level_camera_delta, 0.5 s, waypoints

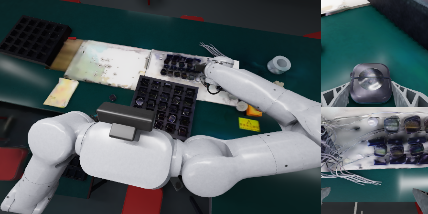R 258 616 395, 14 81 57, -97 0 24, 82. L -318 854 206, 56 57 60, 73 0 -68, 41. Camera 864, 0 96 28, 100 0 0

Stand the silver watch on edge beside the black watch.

R499500500500500500501 L500492500500501500459
